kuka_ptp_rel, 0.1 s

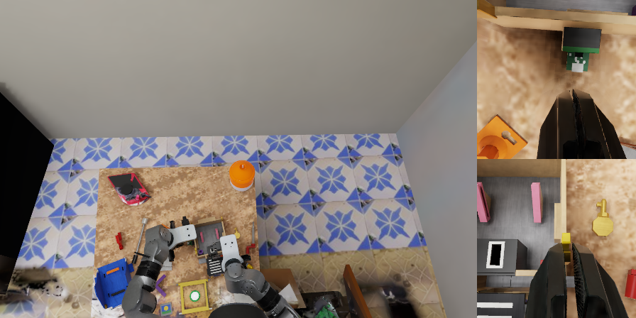R joints -28 0 35 -7 51 51 -59, 292 25 59, 69 14 -71, 19 -98 0, 5. L joints -47 45 -37 27 10 25 -71, 309 178 25, 7 -28 -96, -97 -25 1, 0. Camera 73 13 1146, 44 -3 -90, -3 -100 2

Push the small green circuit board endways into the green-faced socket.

R: GRIP(0.0)
L: PTP_REL {A1 0.10, A2 -0.07, A3 -0.01, A4 -0.61, A5 0.11, A6 0.50, A7 0.14}
